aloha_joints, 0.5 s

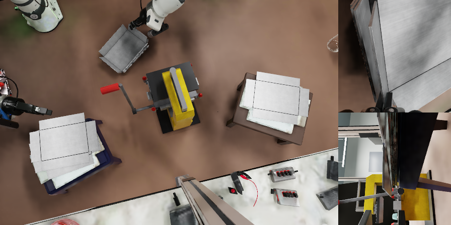R joints -20 32 -7 -124 89 85 -67, 562 -498 171, 39 92 0, 0 0 -100, 31. L joints -42 29 -30 -123 -94 166 -2, 186 -74 64, -21 -64 -74, 51 -72 47, 3. Camera 872 -43 1078, -20 5 -98, 23 97 0
[-0.735, 0.500, -0.522, -2.155, -1.636, 2.902, -0.033, 0.03, -0.344, 0.561, -0.129, -2.157, 1.560, 1.492, -1.170, 0.35]

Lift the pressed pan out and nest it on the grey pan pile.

[-0.733, 0.490, -0.523, -2.163, -1.636, 2.899, -0.036, 0.18, -0.340, 0.594, -0.113, -2.095, 1.577, 1.505, -1.141, 0.35]
